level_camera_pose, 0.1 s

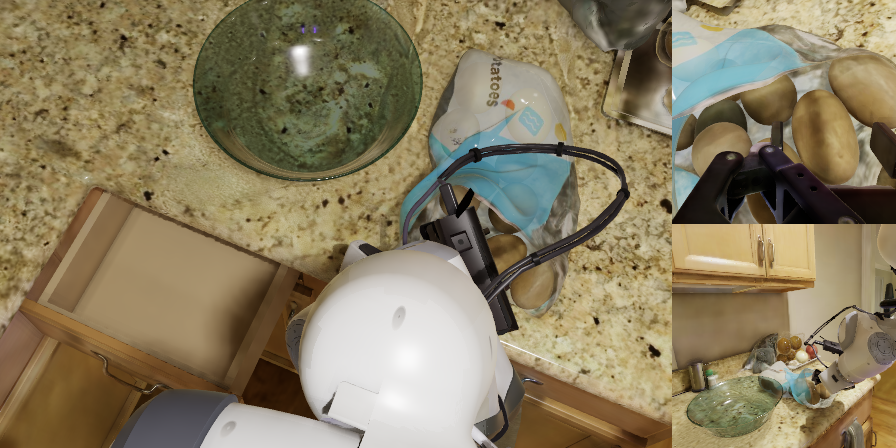R 188 950 350, 63 60 49, 33 36 -87, 68. Camera 1010, 0 92 39, 100 0 0
R547738337563560549533536413068

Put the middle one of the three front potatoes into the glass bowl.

R549742340562562549532537413067
